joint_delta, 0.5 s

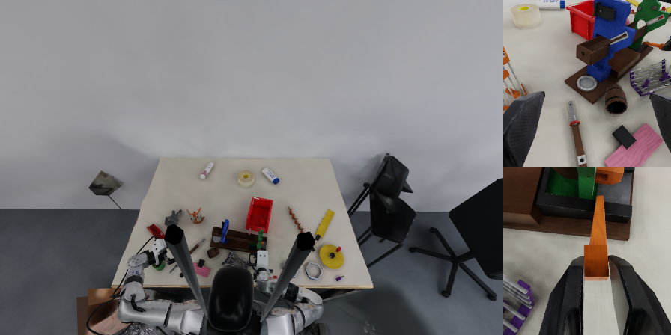R joints -36 -49 53 -37 88 14 -73, 257 -74 39, 71 8 -70, 5 -100 -7, 15. L joints -39 106 -74 18 -104 -36 -71, 257 272 169, 57 -76 -31, -80 -61 1, 81. Camera -49 -47 1061, 65 3 -76, 6 -100 1

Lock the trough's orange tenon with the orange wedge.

R484514507514489508485485 L501502499502500501500501
